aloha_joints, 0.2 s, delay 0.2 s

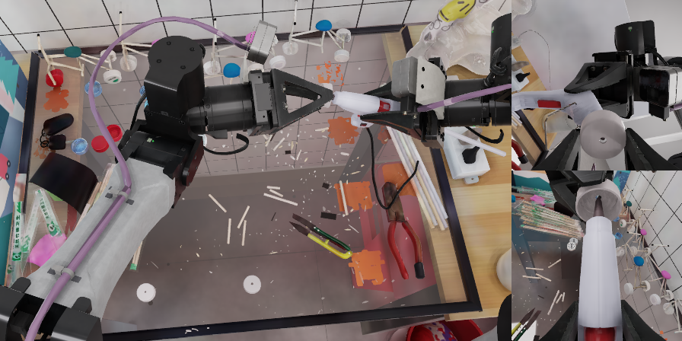R joints -12 99 90 -70 -64 -94, 363 -153 284, 27 86 -43, 95 -17 26, 24. L joints -22 98 70 19 64 -62, 361 -76 320, 7 -99 -7, -33 -9 94, 29. Camera 56 28 853, 38 -3 -93, -8 -100 0
[-0.383, 1.718, 1.227, 0.330, 1.112, -1.082, 0.32, -0.211, 1.721, 1.575, -1.226, -1.118, -1.644, 0.26]

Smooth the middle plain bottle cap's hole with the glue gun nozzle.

[-0.308, 1.691, 1.205, 0.287, 1.168, -1.044, 0.25, -0.268, 1.759, 1.616, -1.351, -1.128, -1.790, 0.10]
